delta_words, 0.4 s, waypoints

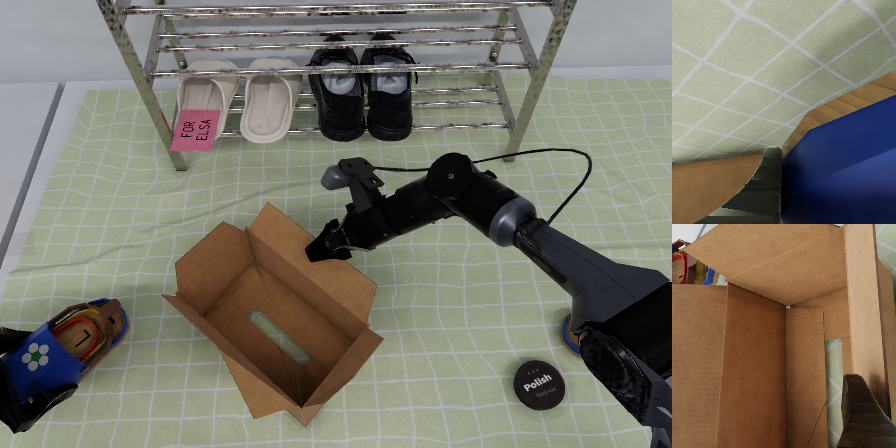R -23 629 363, -76 65 -5, 50 62 60, 24. L -388 679 210, 36 79 49, -69 -13 71, 86. Camera 777, 0 84 54, 100 0 0

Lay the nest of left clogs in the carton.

R right 36 up 68 near 27 tipaway 9 ccw 2 tipright 2 open 56 L right 20 up 74 away 17 tipaway 11 cw 7 tipleft 15 close 41
